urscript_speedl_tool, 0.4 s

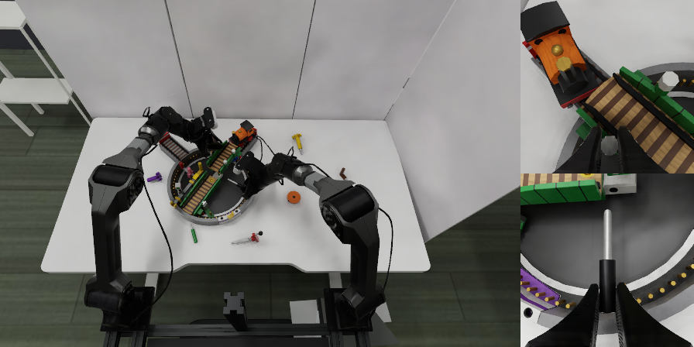R -25 874 460, -52 85 13, 49 17 85, 11. L -121 830 599, 63 76 16, 24 0 -97, 11. Camera 939, 2 86 51, 100 -3 0

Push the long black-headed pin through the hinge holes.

speedl(in_tool([-0.008, 0.002, 0.021, 0.00, 0.00, 0.00]), a=5) # right
rq_move(255) # right
speedl(in_tool([-0.004, 0.001, 0.006, 0.00, 0.00, 0.00]), a=5) # left
rq_move(255) # left
